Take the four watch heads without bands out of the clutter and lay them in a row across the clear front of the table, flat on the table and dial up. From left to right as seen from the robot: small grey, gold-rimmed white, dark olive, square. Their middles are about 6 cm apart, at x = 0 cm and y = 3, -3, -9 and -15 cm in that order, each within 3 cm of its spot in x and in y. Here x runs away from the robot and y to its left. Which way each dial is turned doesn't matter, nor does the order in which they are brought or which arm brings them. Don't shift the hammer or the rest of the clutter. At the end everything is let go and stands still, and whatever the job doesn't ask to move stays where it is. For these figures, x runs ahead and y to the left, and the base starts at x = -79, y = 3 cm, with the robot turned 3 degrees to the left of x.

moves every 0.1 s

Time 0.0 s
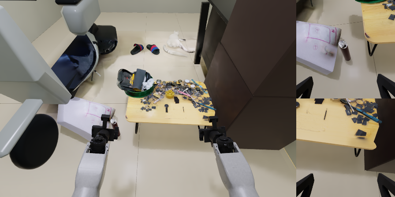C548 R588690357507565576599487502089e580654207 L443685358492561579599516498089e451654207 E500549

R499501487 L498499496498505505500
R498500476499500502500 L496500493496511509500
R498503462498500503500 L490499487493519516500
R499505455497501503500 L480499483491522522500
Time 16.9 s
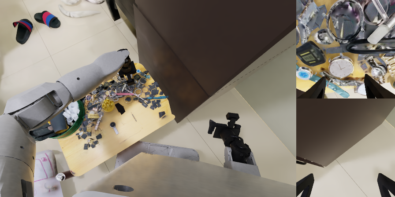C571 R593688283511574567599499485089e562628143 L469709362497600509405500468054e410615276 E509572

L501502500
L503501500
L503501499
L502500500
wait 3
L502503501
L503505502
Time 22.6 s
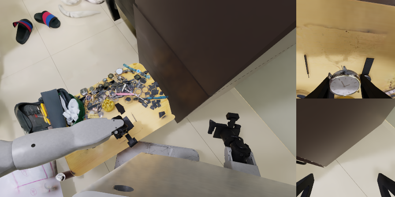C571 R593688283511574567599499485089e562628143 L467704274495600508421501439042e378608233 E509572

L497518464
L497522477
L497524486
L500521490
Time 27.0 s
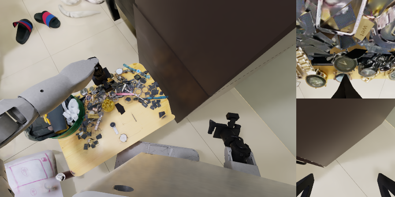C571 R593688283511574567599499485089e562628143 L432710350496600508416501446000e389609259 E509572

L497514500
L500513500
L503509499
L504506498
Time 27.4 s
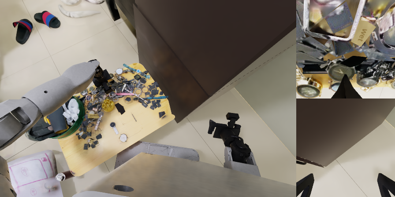C571 R593688283511574567599499485089e562628143 L432715349496600507416500446000e390611259 E509572

L504505498
L503506498
L505504499
L507503501
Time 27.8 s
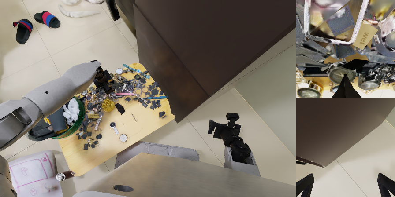C571 R593688283511574567599499485089e562628143 L432715349496600507415500447000e391611259 E509572

L508503502
L510503502
L511504502
L511503502
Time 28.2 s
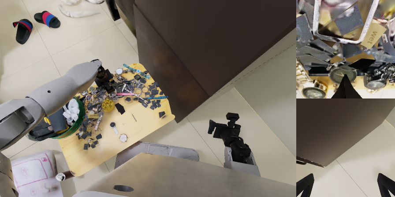C571 R593688283511574567599499485089e562628143 L434715351496600508416500446000e392612260 E509572

L509499500
L506495498
L502492498499500500540
L501490498500499500540
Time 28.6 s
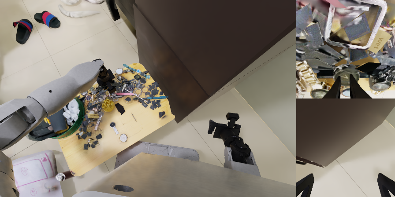C571 R593688283511574567599499485089e562628143 L437714350496600507415500447023e393612260 E509572

L499492501500499500535
L497495501500499500515
L498497501500499500505
L499498501
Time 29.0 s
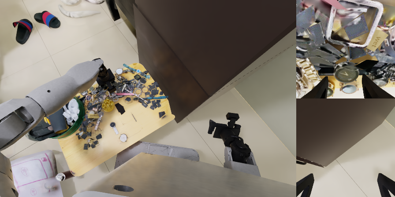C571 R593688283511574567599499485089e562628143 L437713350496600507415500447047e392612260 E509572

L499498501
L499498502
L499499502
L499499502
hold
L499502502
L498505502
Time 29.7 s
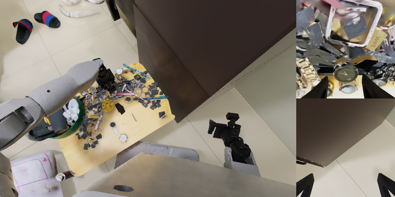C571 R593688283511574567599499485089e562628143 L436713350496600506416500446047e392612260 E509572

L499505501
L501505502
L501506503
L501506502
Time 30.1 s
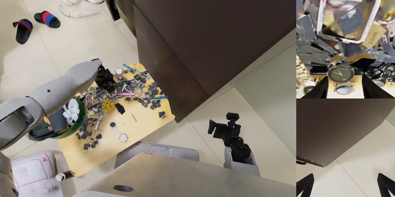C571 R593688283511574567599499485089e562628143 L434714350495600506417500445047e392612260 E509572

L504506501
L505506501
L504506501
L500500500
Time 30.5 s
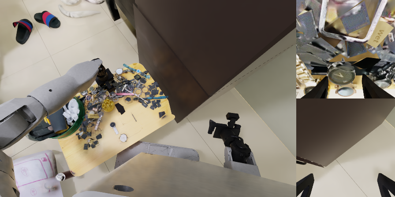C571 R593688283511574567599499485089e562628143 L435716351496600507416500445047e393613261 E509572

L500500500500500500500
hold
L502501500
L504502501
L507502502500502500500
L505503501
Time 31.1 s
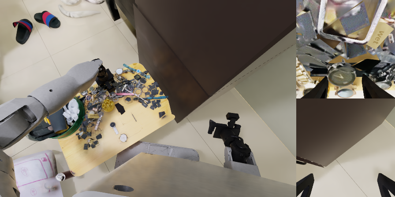C571 R593688283511574567599499485089e562628143 L434716351496600507416500445047e393613261 E509572

L505505501
L503505501
L503504501
L503501501
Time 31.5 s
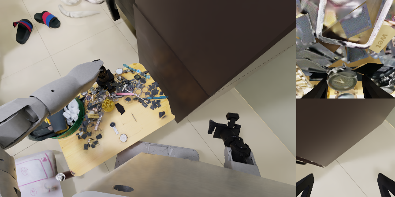C571 R593688283511574567599499485089e562628143 L435718351495600507416500446047e394613261 E509572

L503500501
L503500501
L503500501
L503500501
L502500501
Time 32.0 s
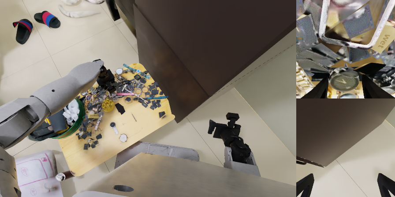C571 R593688283511574567599499485089e562628143 L436718351496600507416500446047e395614261 E509572

hold
hold
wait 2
L500500500500500500495
L500500500500500500495
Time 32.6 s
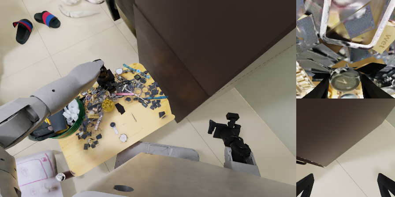C571 R593688283511574567599499485089e562628143 L436718352496600507416500446044e395614262 E509572

L500500500500500500490
L500500500500500500490
L500500500500500500490
L500500500500500500495
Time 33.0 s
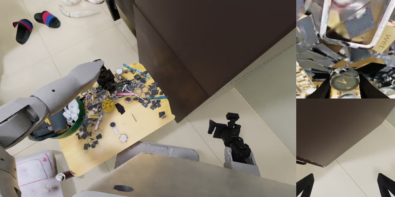C571 R593688283511574567599499485089e562628143 L436718352496600507416500446039e395614262 E509572

L500500500500500500495
L500500500500500500495
L500500500500500500505
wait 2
L501494500
L502487501
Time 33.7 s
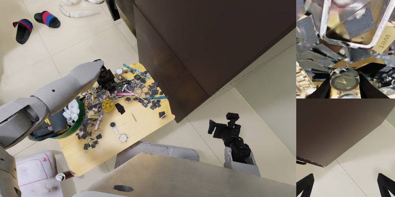C571 R593688283511574567599499485089e562628143 L436717351495600507415500447039e394613261 E509572

L501471501
L500457501
L504461482
L513472459
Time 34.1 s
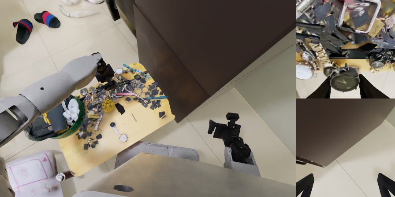C571 R593688283511574567599499485089e562628143 L440701350496599509416501446039e388609259 E509572

L526492436499499500500
L529506426
L532509427
L530505432498499500500
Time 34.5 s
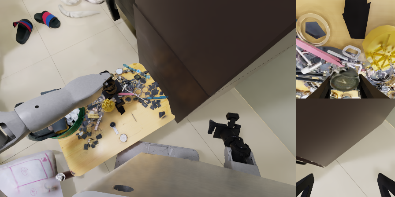C571 R593688283511574567599499485089e562628143 L453702323497600507416501445039e383608249 E509572

L529503435
L527502436
L529503434499499500500
L531503432
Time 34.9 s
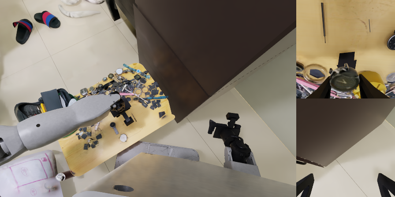C571 R593688283511574567599499485089e562628143 L464702299495600508418501443039e382610241 E509572

L530504436499498500500
L531505440
L525511453
L517517466
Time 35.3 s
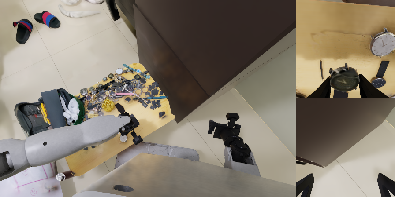C571 R593688283511574567599499485089e562628143 L475705278496600507418501443039e384615233 E509572

L511523478
L508527482
L506523487
L503518489
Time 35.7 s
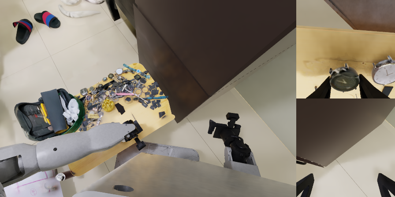C571 R593688283511574567599499485089e562628143 L478714273496600507418500443039e388619230 E509572

L501511495
L499508499
L500505499500500500514
L500502498500500500510
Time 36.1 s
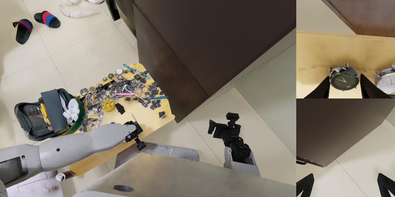C571 R593688283511574567599499485089e562628143 L478717273496600507418500442042e389620230 E509572

L500500498500499500506
hold
L500501498
L500501497
L500500498
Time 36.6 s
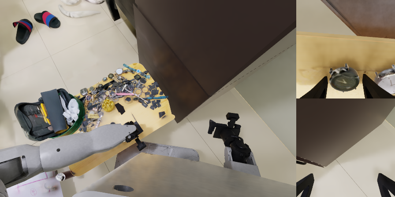C571 R593688283511574567599499485089e562628143 L478717272496600507418501442049e389620230 E509572

hold
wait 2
L497489501
L494478502
L485462512
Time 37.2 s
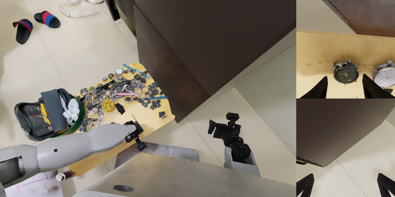C571 R593688283511574567599499485089e562628143 L479712273497600507419501442049e387618230 E509572

L472454521
L455467536500502501500
L446483545500504500500
L438495550500504501508
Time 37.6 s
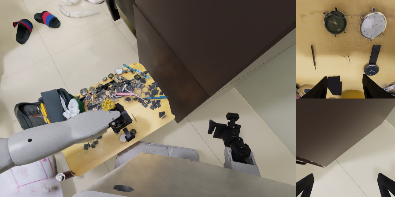C571 R593688283511574567599499485089e562628143 L466701283499600506417502444049e377607234 E509572

L436499548500504502508
L438499548500503501505
L440499547499503501500
L439498548499503501500
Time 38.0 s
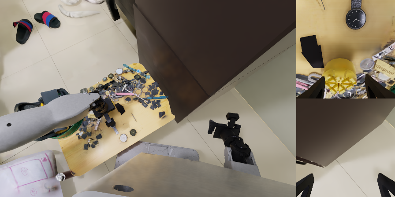C571 R593688283511574567599499485089e562628143 L440701303499600504414501449056e369594239 E509572

L440498550500503501500
L441497549500503501500
L441497549500503500500
L443497549500502500500
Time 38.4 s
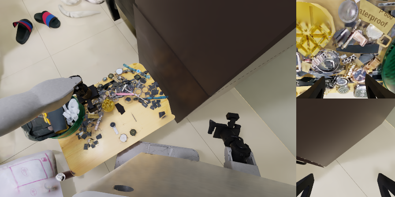C571 R593688283511574567599499485089e562628143 L418702321500600503411501454056e367589243 E509572

L441497549500502500500
L450499544500502500500
L457500539500502501500
L479511524
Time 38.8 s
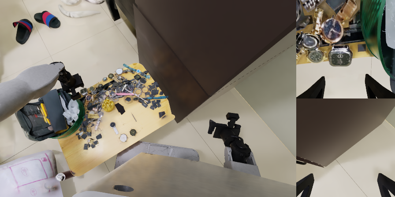C571 R593688283511574567599499485089e562628143 L397702335498600502410499456056e368589248 E509572

L497522510
L507523500
L506519497
L502510501
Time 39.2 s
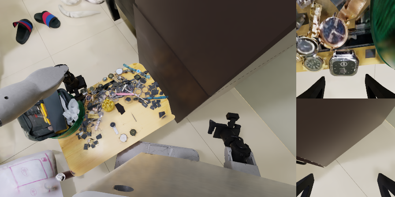C571 R593688283511574567599499485089e562628143 L398710337500600502410501457056e373595250 E509572

L500505502
L499501501
hold
L499499502
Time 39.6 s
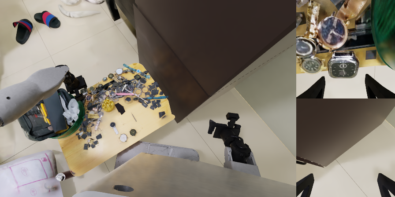C571 R593688283511574567599499485089e562628143 L397711337499600502410500456056e373596250 E509572

L500499502
L499499502
L499498502
L499499502
L500500501
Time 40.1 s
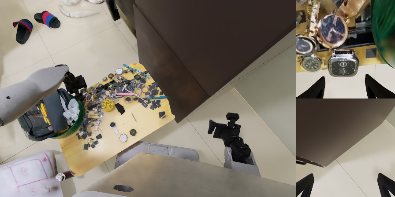C571 R593688283511574567599499485089e562628143 L397711338499600502410500457056e373596250 E509572

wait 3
L501502500
L502505500
L502506499
L504508499
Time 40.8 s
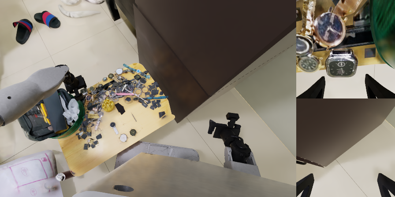C571 R593688283511574567599499485089e562628143 L397712338499600502410500457056e374596250 E509572

L505508499
L504507499
L503507500
L501507500
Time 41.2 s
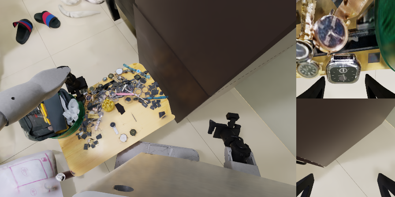C571 R593688283511574567599499485089e562628143 L397715338499600502410500457056e375598251 E509572

L502506500
L502505500
L502503500
L502502500
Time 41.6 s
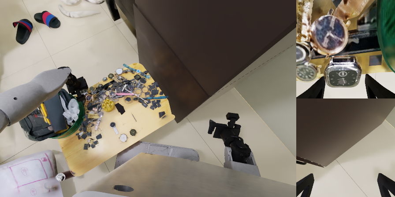C571 R593688283511574567599499485089e562628143 L397716338499600502410500457056e376599251 E509572

L502501500
L502501500e499497503
L502501499
hold
L500499502
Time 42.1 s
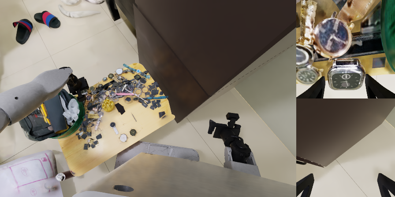C571 R593688283511574567599499485089e562628143 L398716338499600502410500457056e376599252 E509572

hold
L501502497
L501501498
hold
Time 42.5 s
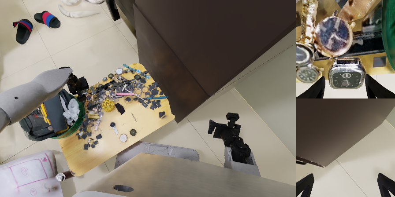C571 R593688283511574567599499485089e562628143 L398716338499600502410500457056e376599252 E509572

hold
L500501499500500500495
L500500501500500500495
L500499501500500500490
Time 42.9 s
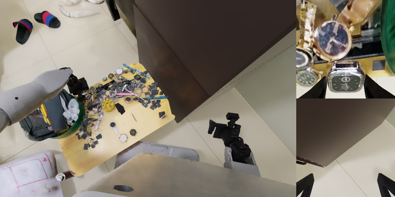C571 R593688283511574567599499485089e562628143 L399717337499600502410500457049e376599252 E509572

L500499501500500500490
L500499501500500500490
L500499501500500500490
L500499501500500500495
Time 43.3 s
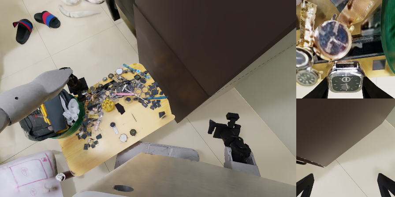C571 R593688283511574567599499485089e562628143 L399717338499600502410500457045e376599252 E509572

L500500501500500500495
L500500501500500500495
L500499501500500500505
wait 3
L498495498
L496490497
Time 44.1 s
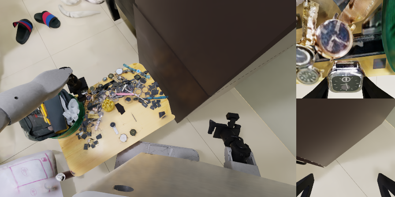C571 R593688283511574567599499485089e562628143 L399716338500600502410501457045e375597251 E509572

L495474497
L495462498
L516465486
L535474474501498501500
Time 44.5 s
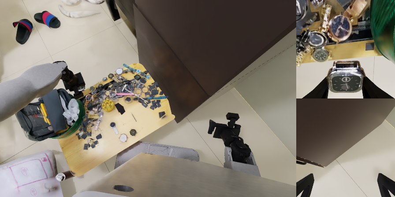C571 R593688283511574567599499485089e562628143 L399703338499600503410500456045e370590250 E509572

L556491460499498499500
L565504453498498498500
L565507454499498499500
L564506457499497499500
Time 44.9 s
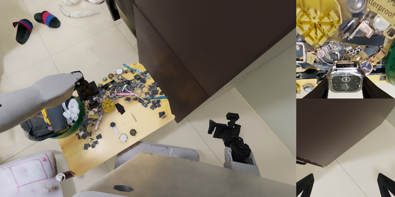C571 R593688283511574567599499485089e562628143 L424700321498600503413500451045e369591245 E509572

L565505459
L566505459499497499500
L566504459500497499500
L567504458500498499500
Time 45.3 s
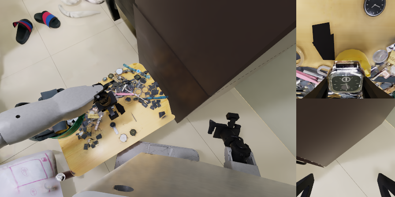C571 R593688283511574567599499485089e562628143 L449701307498600503415500447045e374600243 E509572

L566503458499498499500
L567503459499497498500
L566503461500497498500
L564503461500497498500
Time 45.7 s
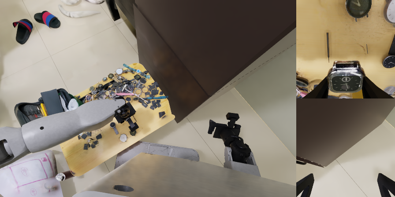C571 R593688283511574567599499485089e562628143 L470702294498600503417500444045e383611241 E509572

L552509468e531533488
L540515476e528528488
L527523481
L521527484
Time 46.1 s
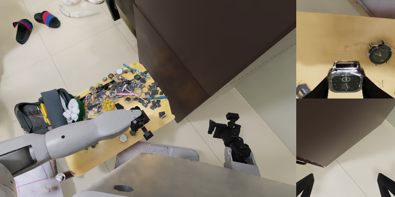C571 R593688283511574567599499485089e562628143 L488707284501600503418502443045e394622238 E509572

L512524489
L507519494
L503513498
L502509498
